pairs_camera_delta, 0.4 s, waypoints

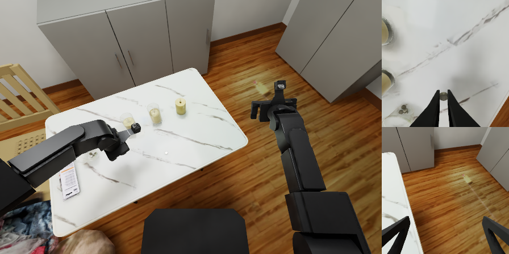R 288 -90 638, 7 -47 88, 99 -6 -11, 99. L -258 93 643, 3 44 90, 60 71 -37, 10. Base. Camera 686, 0 -50 -87

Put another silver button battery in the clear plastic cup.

R: position x=+0 y=+0 z=+0 | L: position x=-115 y=-11 z=+6 rotation rx=+3.0 ry=+4.9 rz=+9.4 grip=-6 | base forward=+0 left=+0 turn_left=+0.0
